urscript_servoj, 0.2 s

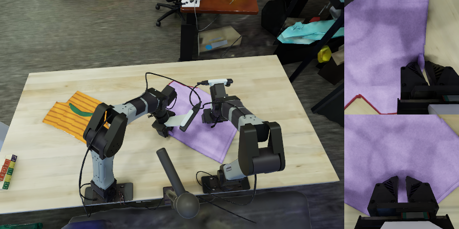R joints 2 85 48 -38 0 1, 293 -236 15, 26 1 -97, 2 -100 -1, 16. L joints -40 115 82 -56 16 88, 253 -28 16, -17 -22 -96, -79 61 0, 11. Camera -112 -20 851, 48 -3 -87, -8 -100 -1
servoj([0.0420, 1.4800, 0.8433, -0.6691, -0.0011, 0.0247]) # right
rq_move(211) # right
servoj([-0.6995, 2.0056, 1.4245, -0.9839, 0.2766, 1.5419]) # left
rq_move(224) # left

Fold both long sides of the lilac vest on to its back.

servoj([0.0185, 1.4943, 0.8382, -0.6824, -0.0481, -0.1931]) # right
rq_move(213) # right
servoj([-0.8063, 1.8970, 1.2841, -0.8889, 0.2457, 1.2367]) # left
rq_move(255) # left
